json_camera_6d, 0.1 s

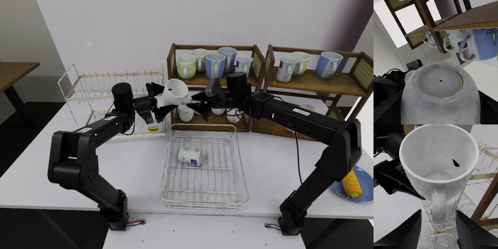R 18 -84 745, -90 -3 44, 31 -75 59, 38. L -53 -102 761, 94 -25 23, -32 -87 38, 73. Camera 704, 0 -76 -65
{"right": {"position": [0.018, -0.084, 0.745], "rotation": [-0.317, -0.665, -0.676, 0.313, -0.746, 0.588], "gripper": 0.038}, "left": {"position": [-0.053, -0.102, 0.761], "rotation": [-0.105, 0.433, 0.895, -0.320, -0.867, 0.382], "gripper": 0.073}}

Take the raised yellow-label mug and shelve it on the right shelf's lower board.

{"right": {"position": [0.018, -0.085, 0.744], "rotation": [-0.310, -0.668, -0.676, 0.314, -0.743, 0.590], "gripper": 0.000}, "left": {"position": [-0.053, -0.102, 0.761], "rotation": [-0.104, 0.433, 0.895, -0.320, -0.867, 0.382], "gripper": 0.033}}
